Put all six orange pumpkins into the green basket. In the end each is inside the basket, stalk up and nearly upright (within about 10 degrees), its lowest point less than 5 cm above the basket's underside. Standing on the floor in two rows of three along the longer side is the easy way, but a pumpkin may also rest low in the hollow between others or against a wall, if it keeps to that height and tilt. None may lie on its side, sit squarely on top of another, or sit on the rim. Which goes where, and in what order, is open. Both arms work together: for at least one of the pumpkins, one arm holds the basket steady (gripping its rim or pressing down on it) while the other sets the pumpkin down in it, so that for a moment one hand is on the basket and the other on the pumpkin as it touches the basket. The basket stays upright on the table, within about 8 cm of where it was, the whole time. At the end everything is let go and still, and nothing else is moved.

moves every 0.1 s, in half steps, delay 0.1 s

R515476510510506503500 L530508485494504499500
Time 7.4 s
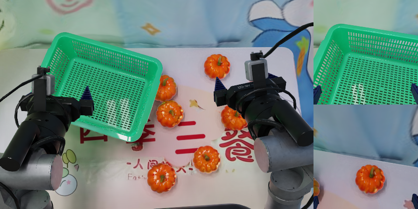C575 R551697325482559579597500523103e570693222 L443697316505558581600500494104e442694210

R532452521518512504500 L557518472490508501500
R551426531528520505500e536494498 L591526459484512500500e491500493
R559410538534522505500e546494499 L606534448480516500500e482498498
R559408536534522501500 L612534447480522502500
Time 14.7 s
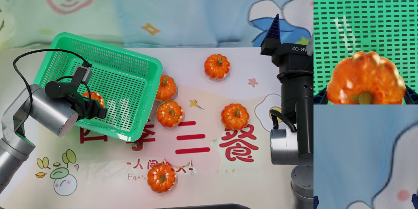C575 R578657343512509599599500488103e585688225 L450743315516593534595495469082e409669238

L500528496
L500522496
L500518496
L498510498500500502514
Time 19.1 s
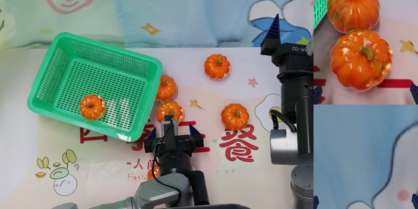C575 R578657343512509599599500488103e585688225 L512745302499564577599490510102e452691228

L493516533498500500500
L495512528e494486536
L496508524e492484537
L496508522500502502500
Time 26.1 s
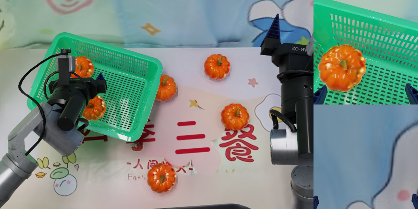C575 R578657343512509599599500488103e585688225 L450724331510567573599493492095e404669230

L563444410496538504508e461468472
L568454404491536505500e474474479
L570468402485534505500
L572480403485532509500
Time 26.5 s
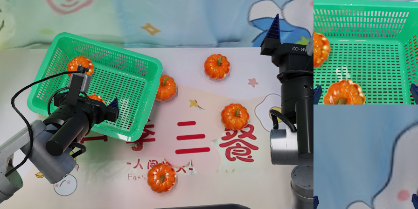C575 R578657343512509599599500488103e585688225 L463715311526573563594494468102e398662227

L574494403483530510500
L576506399479530512500
L574518403479526514500
L576524403479524514500e556542542
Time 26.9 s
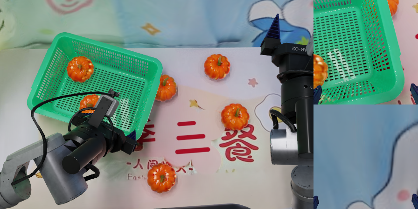C575 R578657343512509599599500488103e585688225 L478716291529584546587497450102e402663233

L574530403476524516500e570546545
L572534405476524518500
L569534408478522518500
L567536408478520520500
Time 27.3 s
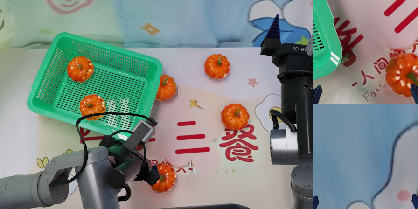C575 R578657343512509599599500488103e585688225 L493723271524593527578498438102e416671242

L556530423484518517500
L544524440489514513500e562492546
L521512470493508507500e528482537
L504502496
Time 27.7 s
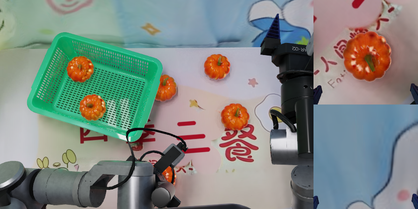C575 R578657343512509599599500488103e585688225 L501728259517597516573498431102e428673249

hold
hold
hold
L504532504
L509564509500500498500
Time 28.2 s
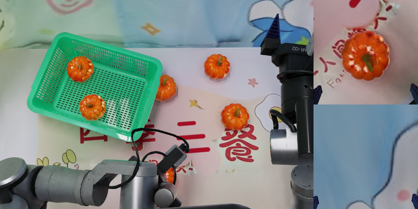C575 R578657343512509599599500488103e585688225 L503730260518597516571499430102e429673249

L504572504
L502564502e497506492
L504552502e500502498
L504542504
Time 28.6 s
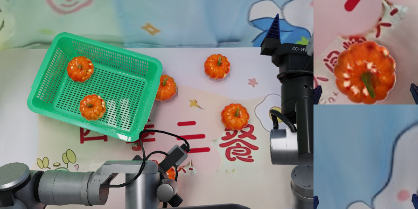C575 R578657343512509599599500488103e585688225 L504743261518597515572498430102e429675247

L504530504
L502526500
L502522498
L504520498
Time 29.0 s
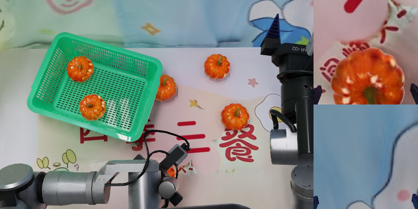C575 R578657343512509599599500488103e585688225 L504748262518597516572498431102e429676247

L502512498500500498467
L500504498500500498467
L498502496500500500480
L500500496500500500488
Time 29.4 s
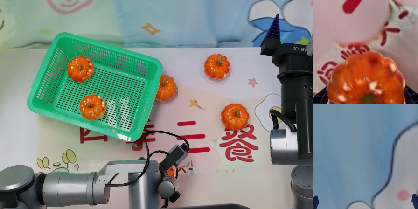C575 R578657343512509599599500488103e585688225 L504750262518597516572498431082e429676246

L500500496500500500488
L500500496500500500488
L488476501498492500490
L476452504498482502490
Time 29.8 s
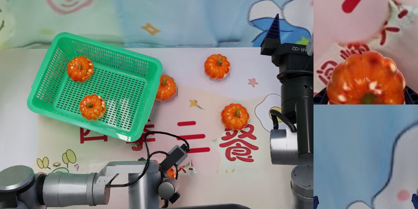C575 R578657343512509599599500488103e585688225 L504749261518597516573498431082e429676246

L452432521500470502490
L434424534500464500490
L421424542500458502490
L417426542500456502490
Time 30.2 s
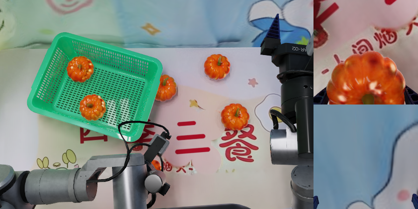C575 R578657343512509599599500488103e585688225 L490734266511598518589498454082e420670247

L417428546500456500490e441440510
L415430548500456500490e441430512
L415434562502460502490
L415444564502460502490
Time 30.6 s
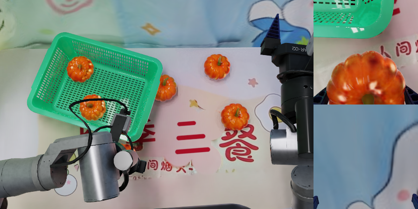C575 R578657343512509599599500488103e585688225 L472721276504598519599499483082e409659247

L414456576502460500490
L416464580502464500490e460432498
L419478588504466502490e471438505
L418486594504470502490
